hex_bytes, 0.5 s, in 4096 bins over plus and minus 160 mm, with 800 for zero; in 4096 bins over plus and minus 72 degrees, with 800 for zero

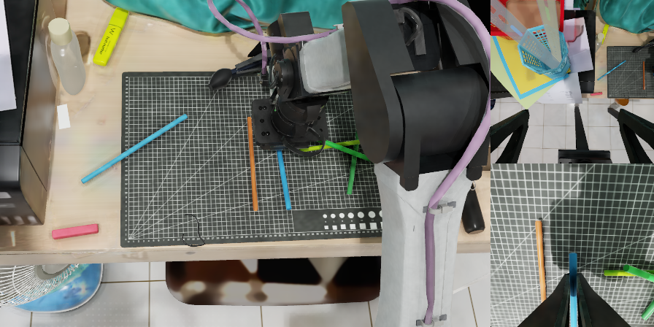R 138 808 402, -2 99 12, 99 1 12, 6. L -283 393 260, -4 88 47, 100 1 8, 90. Camera 845, 10 91 41, 99 -11 0

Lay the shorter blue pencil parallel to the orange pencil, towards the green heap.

7E18098AB8017FB7FBFFF800800800800800800000
